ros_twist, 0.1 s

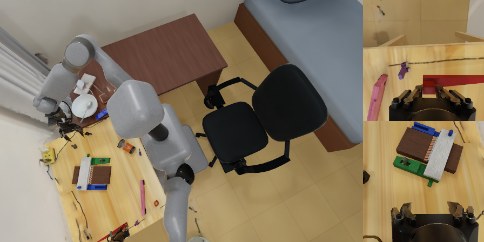R 469 -267 132, 10 38 -92, 99 -6 8, 74. L 399 310 49, 0 -25 -97, 100 0 0, 24. Camera -7 210 1188, -13 -28 -95, -90 43 0

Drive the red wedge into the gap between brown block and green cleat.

right_twist: {linear: {x: 0.000, y: 0.000, z: 0.000}, angular: {x: 0.00, y: 0.00, z: 0.00}}
right_gripper: {position: 0.073}
left_twist: {linear: {x: -0.038, y: -0.226, z: 0.050}, angular: {x: 0.03, y: -0.04, z: -0.24}}
left_gripper: {position: 0.000}
